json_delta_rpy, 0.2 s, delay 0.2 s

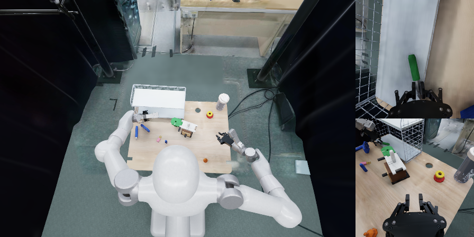R 369 -278 187, 63 61 -47, 70 -72 0, 21. L 574 267 31, 47 -25 -85, -88 -19 -43, 11. Camera -17 -4 1415, 38 2 -92, 3 -100 -1

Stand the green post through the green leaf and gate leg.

{"right": {"grip": 0.29}, "left": {"position": {"x": -0.2, "y": 0.4, "z": -0.1}, "grip": 0.37}}
